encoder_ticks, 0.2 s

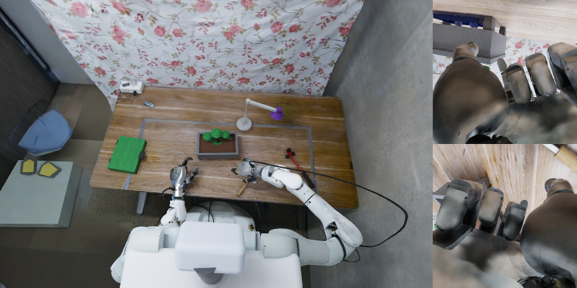R joints -55 -71 -22 -127 -39 19 30, 388 -124 88, -13 20 -97, -74 -67 -4, 38, tips 29 -135 246, 28 -185 246, 29 -143 144, 51 -139 138, 63 -149 117. L joints 79 31 29 -104 36 14 44, 463 131 66, 69 -51 -52, 71 60 36, 42, tips -46 145 230, -45 197 230, -14 157 133, 6 159 130, 24 168 117. Camera -83 -30 1392, 45 3 -89, 4 -100 -1
1423,1242,1801,601,1601,2266,2385,38,29,-135,246,28,-185,246,29,-143,144,51,-139,138,63,-149,117,2947,2398,2383,867,2459,2203,2549,42,-46,145,230,-45,197,230,-14,157,133,6,159,130,24,168,117

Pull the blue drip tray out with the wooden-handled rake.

1403,1243,1795,512,1514,2243,2457,37,29,-135,247,28,-185,246,29,-143,144,51,-139,138,63,-149,117,2947,2398,2383,867,2459,2203,2549,41,-46,145,230,-45,197,230,-14,157,133,6,159,130,24,168,117
